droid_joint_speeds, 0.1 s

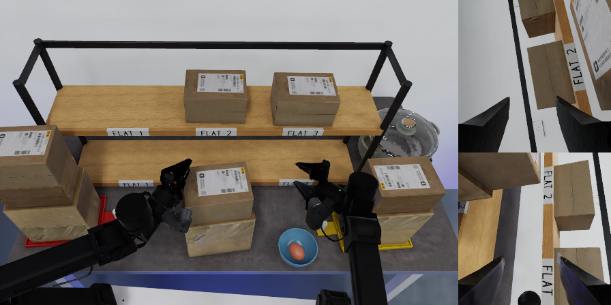R joints -5 48 48 -18 -45 -95, 292 -208 299, 73 64 -25, 29 4 96, 59. L joints -60 51 46 12 -32 109, 254 77 372, 87 -48 5, 15 16 -98, 48. Camera -246 -16 1084, 61 -1 -79, 2 -100 2

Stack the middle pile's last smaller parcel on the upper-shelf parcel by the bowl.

[0.33, -0.35, -0.35, 0.14, 0.11, 0.08, 0.35, -0.24, -0.55, -0.67, 0.32, -0.11, 0.18, 0.45]
